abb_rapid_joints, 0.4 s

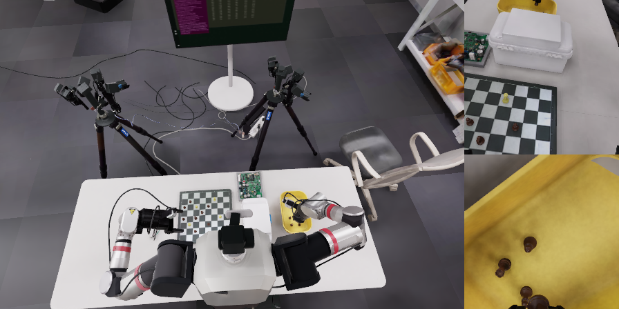R joints -42 -83 71 -97 106 -36 69, 257 -386 97, 6 7 -100, 80 -60 0, 12. L joints 4 51 17 -108 -69 -87 -11, 215 249 293, 1 -85 -53, -98 -10 15, 86. Camera -90 7 1497, 48 -2 -88, -6 -100 -1
T_ROB_R: MoveAbsJ [-41.7,-83.0,71.0,-96.8,106.0,-35.5,69.3], vmax, fine, tool0;
T_ROB_R: g_MoveTo 12.0;
T_ROB_L: MoveAbsJ [3.8,50.7,16.9,-108.2,-68.6,-87.5,-10.8], vmax, fine, tool0;
T_ROB_L: g_MoveTo 86.2;

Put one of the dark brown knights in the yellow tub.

T_ROB_R: MoveAbsJ [-40.1,-73.3,72.4,-82.1,102.1,-31.6,60.4], vmax, fine, tool0;
T_ROB_R: g_MoveTo 0.0;
